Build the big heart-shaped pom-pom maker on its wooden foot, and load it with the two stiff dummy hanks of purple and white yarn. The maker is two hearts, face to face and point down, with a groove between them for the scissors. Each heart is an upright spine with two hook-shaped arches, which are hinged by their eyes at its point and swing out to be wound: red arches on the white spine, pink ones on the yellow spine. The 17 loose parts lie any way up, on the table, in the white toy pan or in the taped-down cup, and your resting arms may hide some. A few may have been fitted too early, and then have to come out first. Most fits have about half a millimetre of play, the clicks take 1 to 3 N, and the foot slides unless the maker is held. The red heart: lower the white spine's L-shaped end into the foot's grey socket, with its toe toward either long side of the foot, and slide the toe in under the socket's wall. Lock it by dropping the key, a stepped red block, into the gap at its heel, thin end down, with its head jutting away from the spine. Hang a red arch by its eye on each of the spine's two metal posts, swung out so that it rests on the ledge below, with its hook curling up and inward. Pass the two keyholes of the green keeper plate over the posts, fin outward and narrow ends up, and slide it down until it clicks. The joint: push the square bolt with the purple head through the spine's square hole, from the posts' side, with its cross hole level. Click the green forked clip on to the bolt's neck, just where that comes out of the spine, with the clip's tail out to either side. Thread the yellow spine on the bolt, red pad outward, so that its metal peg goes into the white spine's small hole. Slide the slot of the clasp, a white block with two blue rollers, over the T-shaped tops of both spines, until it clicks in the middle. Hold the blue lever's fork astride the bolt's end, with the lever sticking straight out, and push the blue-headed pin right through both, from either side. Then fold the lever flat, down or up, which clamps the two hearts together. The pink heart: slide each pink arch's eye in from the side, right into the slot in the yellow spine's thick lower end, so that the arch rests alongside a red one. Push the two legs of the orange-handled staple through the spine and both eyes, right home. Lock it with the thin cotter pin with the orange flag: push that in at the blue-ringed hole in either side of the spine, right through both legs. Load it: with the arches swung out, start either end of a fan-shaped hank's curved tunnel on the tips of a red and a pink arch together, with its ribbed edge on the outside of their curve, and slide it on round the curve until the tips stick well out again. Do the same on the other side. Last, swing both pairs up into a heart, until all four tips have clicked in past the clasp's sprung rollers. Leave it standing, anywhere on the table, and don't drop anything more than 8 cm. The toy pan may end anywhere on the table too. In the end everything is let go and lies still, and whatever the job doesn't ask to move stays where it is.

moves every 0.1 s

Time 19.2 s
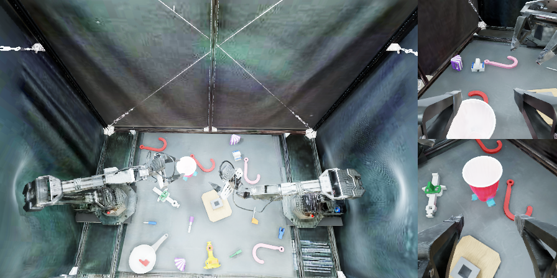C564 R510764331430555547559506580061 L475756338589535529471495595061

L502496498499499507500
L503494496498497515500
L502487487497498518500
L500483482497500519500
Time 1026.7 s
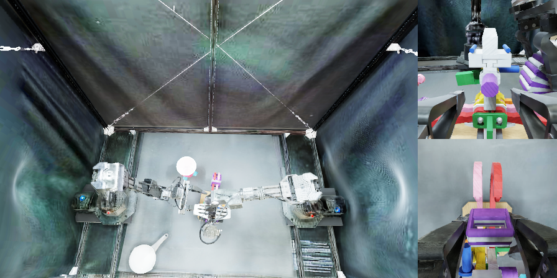C564 R507778283494596473401497513044 L503777305599504486514499599054

hold
hold
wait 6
L500500500500500500460
L500499499500500500460
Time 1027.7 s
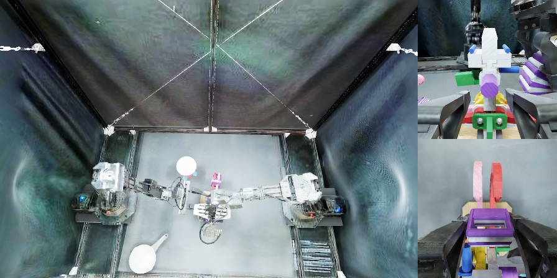C564 R507778283494596473401497512044 L503777305599504486514499599031

L500499500500500500469
L500499500500500500488
L500500501500500500491
L500499502500500500491
L500499503499500500491
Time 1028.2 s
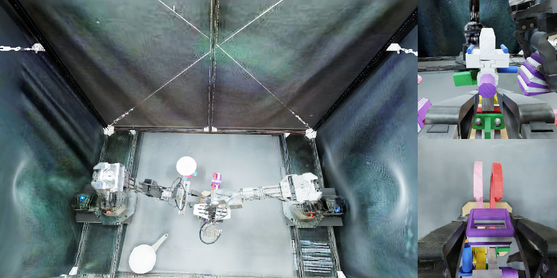C564 R507778283494596473401497512044 L503777304599504485515499599019

L500499502
L500500502
L500499502
L500499502
L500499502
L500500502
L500500502
L500500502
hold
L500499503
L500500503
L500499502
L500500502
L500501502
L500501503
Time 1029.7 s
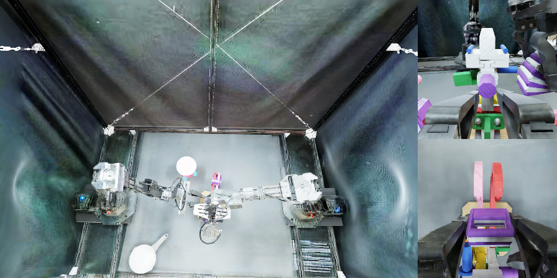C564 R507778283494596473401497512044 L503777304599503485515499599019

L500501502
L500501503
L500501502
L500501502
L500501502
L500501502
L500501503
L500501502
hold
L500501502
L500501502
L500501502
L500501502
R499506499498501500490 L500501502
R499512498495501501490 L500501502
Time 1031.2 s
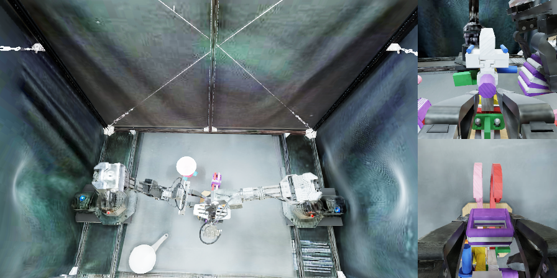C564 R507778282493596473401497513044 L503777304599503485515499599019

R500511499496501501490 L500501502
R500512500 L500501502
R500513498 L500501503
R499513497 L500501502
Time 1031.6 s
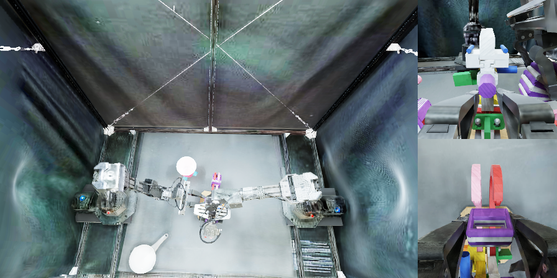C564 R506781282491595470401495514044 L503777304599503485515499599019

R501511498 L500501502
R501512497 L500501502
R501514497 L500501502
R501515495 L500501503
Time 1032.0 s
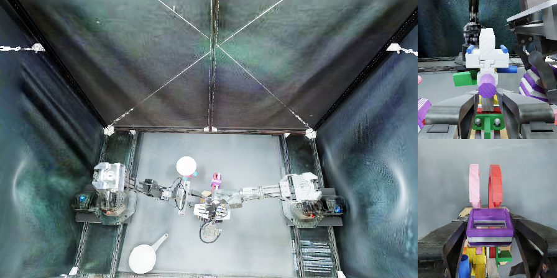C564 R506783282490595470401495515044 L503777304599503485515499599019

R501516494 L500501502
R501515494 L500501503
R502512495 L500502502
R502510496
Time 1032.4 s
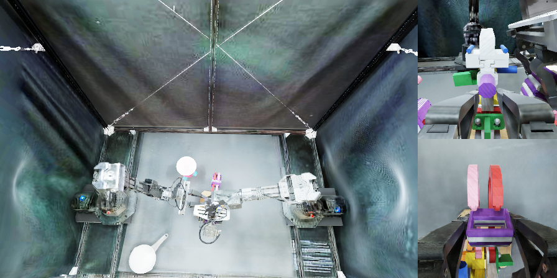C564 R506785281490595470401495515044 L504777304599503485515499599019

R503509496 L500501502
R502509496 L500501502
R502508496 L500501502
R502507496 L500501502
R502507497 L500502502
R502507496
R502508496 L500501502
R502508496 L500501502
R502507496 L500501502
R502509496
R502507497 L500501502
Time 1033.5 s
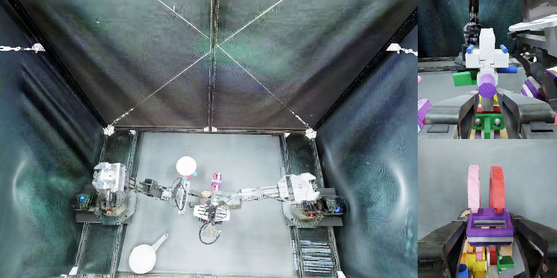C564 R506786281491595470401495515044 L504777304599503485515499599019

R501505497 L500501502
R501505498 L500501502
R501504498 L500501503
R501504498 L500502502
R501504498 L500502502
R501504498 L500501502
R501504498
R501503499 L500502502
R500503499 L500501502
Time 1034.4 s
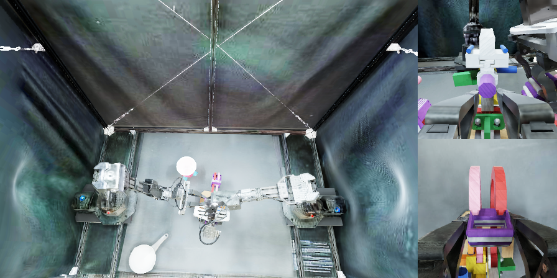C564 R506786281492595469401496514044 L504777304599503485515499599019

L500501502
L500501502
L500502502
L500501502
R500502500 L500501502
R500504502501499500490 L500501502
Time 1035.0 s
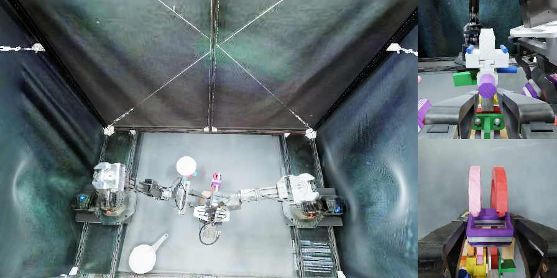C564 R506787281492595470401496514044 L504777304599503485515499599019

R501503501 L500500502
R501502501 L500502502
L500501502
L500501502
hold
L500501502
L500501502
hold
hold
L500501502
L500501502
L500501502
hold
hold
R500499500
R501499500 L499502501
L500501501
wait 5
R500498501
R500497501499500500490
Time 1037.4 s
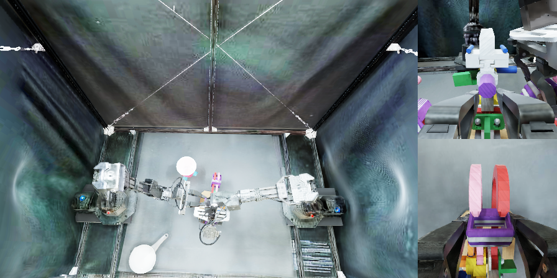C564 R507788281493595470401497513044 L504777304599503485515499599019

R500497500
R499497500 L499501501
R499497501
R498498501
R497497501
R498498502 L499501501
R498498501
R498497501
R498497501
R497497502
R497497501
R498497501
R498498501
R497497502
R498498502
R498498502
R497497502
R498497501
R497497502
R496496503
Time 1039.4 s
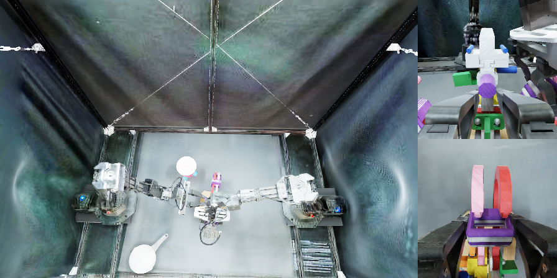C564 R507788281494595470401498512044 L504777304599503485515499599019

R496496503
R496496502
R495496502
R495496502
R495497502
R495497502
R496497502
R495497502
R495497502
R496497502
R495497502
R495497502
R495497502
R496497502
R494497503
R493496504
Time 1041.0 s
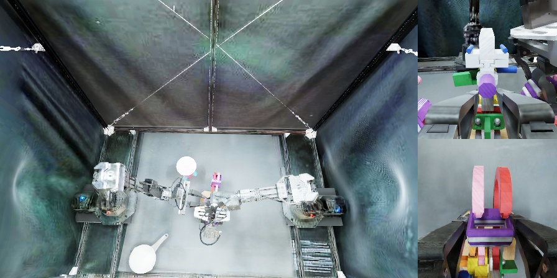C564 R507787280494595470401498512044 L503777305599503485515499599019

R493497504
R494498503
R495498503
R496499504
R496499504
R495499504
R495499504
R495499504
R496499504
R495499504
R495499504
R496499504
R495499504
R495498502507501499490
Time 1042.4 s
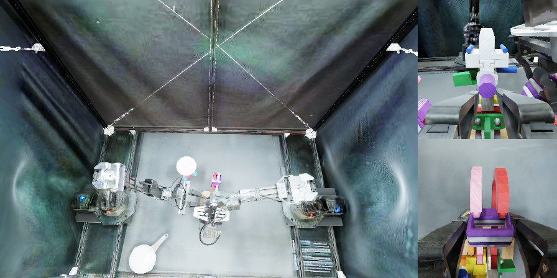C564 R506787281494595471401497512044 L503777305599503485515499599019

R495498500515501498490
R496497496519500498490
R496497494520499498490
R496497497520500498490
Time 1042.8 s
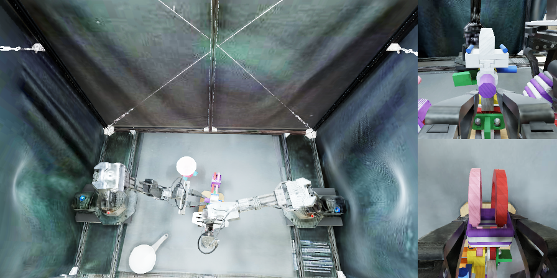C564 R506787280498600492401498512044 L503777305599503485515499599019

R496496500521501499490
R496497499521501499490
R496496496520500499490
R496498495513499499490
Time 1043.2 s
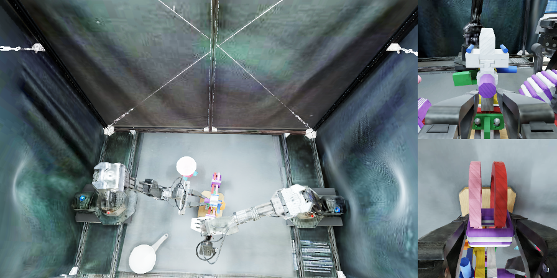C564 R506786282501599517401498513044 L503777304599503484516499599019

R496498494506499500490
R497500493
R497500493
R497501493
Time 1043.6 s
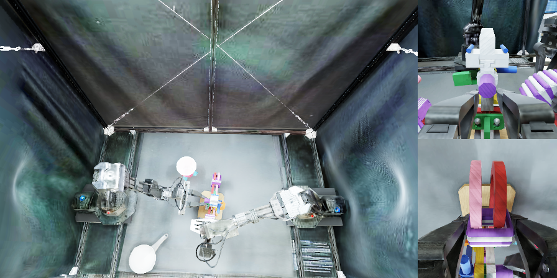C564 R506786282501598520401499513044 L503777304599503485516499599019

R497501493
R497501493
R498500493
R498500493
R497501493
R498501493
R497501493
R497501493
R498501494494499502490
R498501495490499503490
R499502498486499503490
R499501500486499503490
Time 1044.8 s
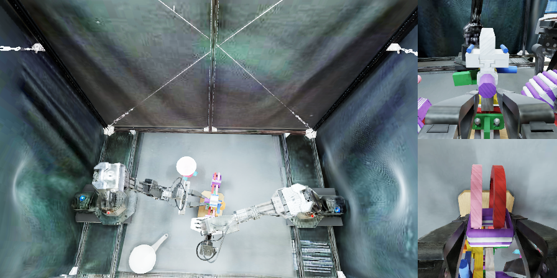C564 R506786281499600509401498512045 L503777304599503485515499599019

R499502502486500502490
R499502503486501502490
R499501504486501502490
R499501505486501502490
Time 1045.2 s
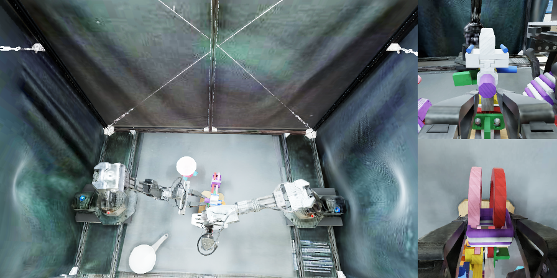C564 R506788281498600492401499511045 L503777305599503485515499599019

R499499503486501502490
R498497502486501503490
R498496504486502504490
R498496505486502504490
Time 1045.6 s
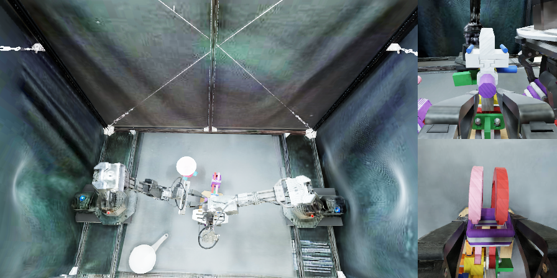C564 R506789281496597476401499510045 L503777305599503485515499599019

R498494504491502503490
R498494503495502502490
R498495502
R498495503
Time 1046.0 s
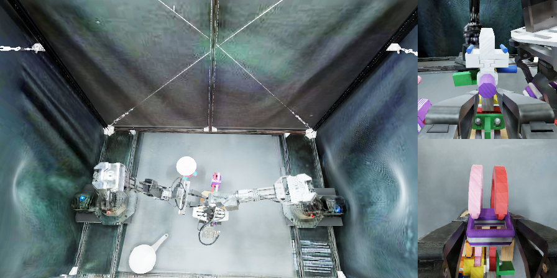C564 R506788281495595470401498511045 L503777305599503485515499599019

R498495503
R498495504
R498495504
R498495503
R498495504
R498495503
R498496503
R498497502
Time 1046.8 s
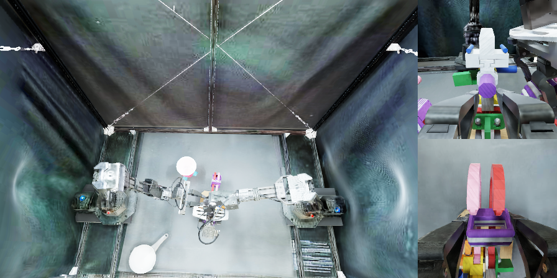C564 R506788281494595470401498512045 L503777305599503485515499599019

R499498501
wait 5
R502500498502501501490
R504499498503501501490
R505501497503501501490
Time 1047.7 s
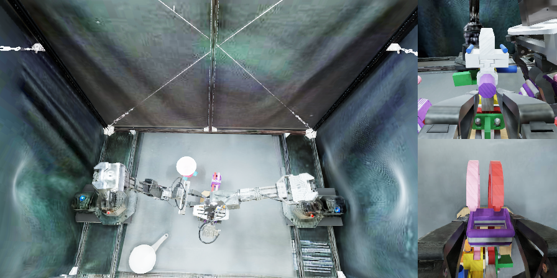C564 R506787282492596472401496513045 L503777305599503485515499599019

R505502496
R503502496
R502502497
R502501497
R502502497
R502502496
R502503497
R502502497
R502502497
R502501497
R502501497
R501502498
R501502497
R501502498
R501502498
R501501498
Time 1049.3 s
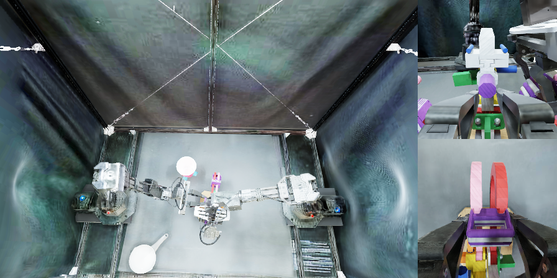C564 R506787282491596473401495513044 L503777305599503485515499599019

R501501498
R501501498
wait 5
R500502500499500499490
hold
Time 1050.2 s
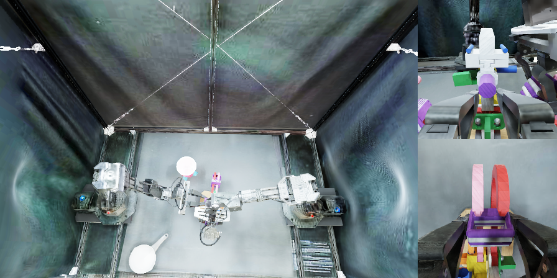C564 R507787281492596473401495513044 L503777305599503485515499599019

R500502500
R500502500
R500503501
R499502501
R499502501
R499502501
R499502501
R499502500
R499503501
R499501501
hold
R499502501
R498503501
R497503501
R498503500
R498503501
R497502501
R498503501
R498503501
R498503500
R498503501
R498503501
R497502500
R498503500
R498503501
R498503501
R498503501
R497503500
R496504501
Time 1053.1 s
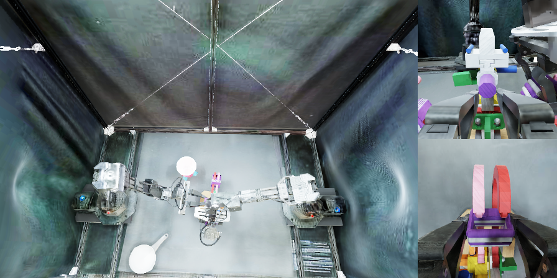C564 R507788281493596472401496513044 L503777305599503485515499599019

R497503501
R497501501
R497501501
R497501501
R497501501
R497501501
R497501501
R497500501
R497501501
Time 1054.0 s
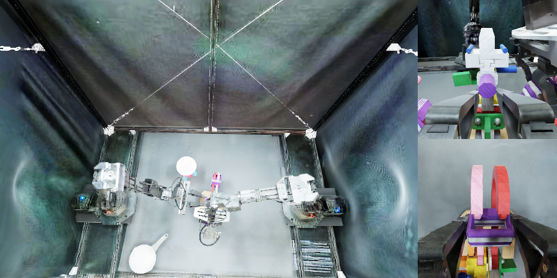C564 R507788281493596472401497513044 L503777305599503485515499599019

R498500502
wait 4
R500498501
R502496503499500500490
R502497501
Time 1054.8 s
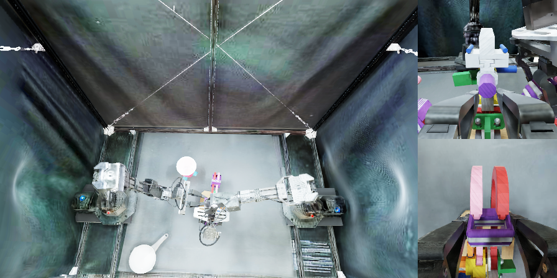C564 R506788281493596471401497513045 L503777305599503485515499599019

R501497503
R501497501
R501497501
R501497500
R501497501
R500497501
R501498501
R501497501
R500497501
R500497501
R501498500
R501498501
R500497501
R500497501
R501498501
R501498501
R501495499507500499490
R501492497515500498490
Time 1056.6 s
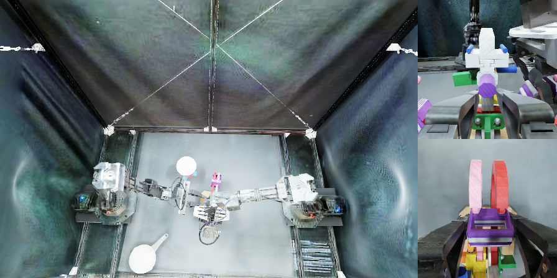C564 R507787282494597476401497514045 L503777305599503485515499599019

R501493494519500498490
R502496492520499498490
R502499494521499497490
R500500498521500497490
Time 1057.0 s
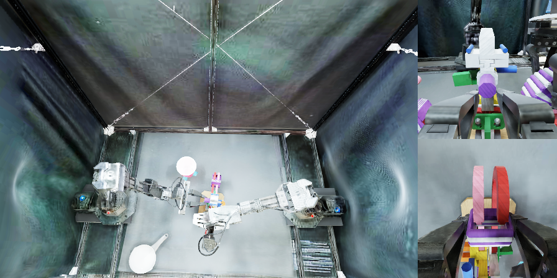C564 R507785281497600499401497514045 L503777305599503485515499599019

R500499497521499497490
R500499497521499497490
R500500497514499498490
R500500497507499499490
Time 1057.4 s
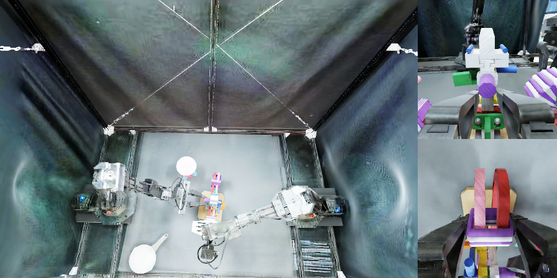C564 R507785280500598519401497512045 L503777305599503485515499599019

R500501500503500500490
hold
hold
hold
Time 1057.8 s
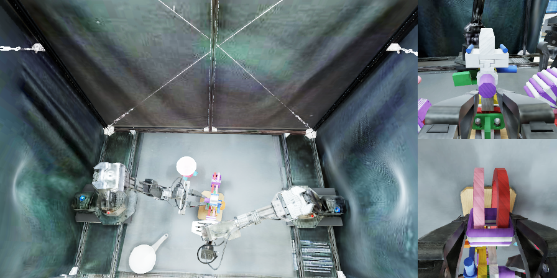C564 R507785280500598519401497513045 L503777305599503485515499599019

R501501498
R500500497507500499490
R500500496513500498490
R500500494517500497490
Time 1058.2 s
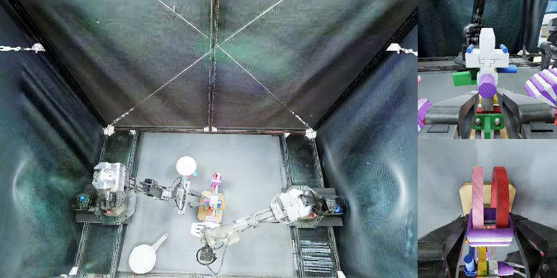C564 R507785280501596529401497514045 L503777304599503485515499599019

R500499494518500497490
R501500494519499497490
R501500495519499497490
R501500495518500497490
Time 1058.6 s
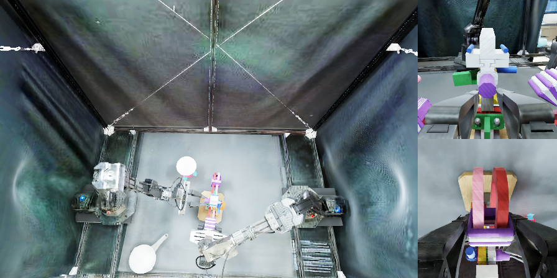C564 R507785279504586550401497513045 L503777304599503485515499599019

R501502494518500497490
R501502497512500498490
R502502496506499498490
R502503497
